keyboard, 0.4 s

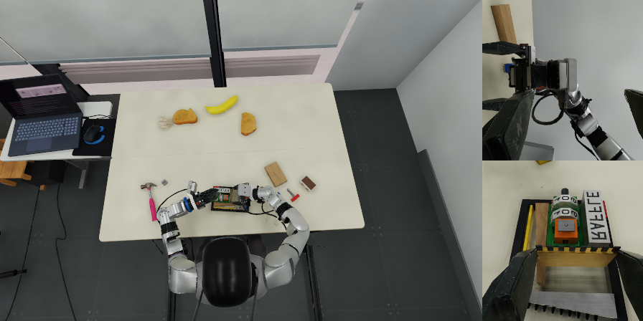R -31 1049 224, -86 51 6, 6 -1 100, 62. L -96 935 210, 91 -1 41, -1 -100 0, 73. Camera 1104, 0 94 35, 100 0 0

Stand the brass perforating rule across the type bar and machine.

R> d2 f1 w1 x12
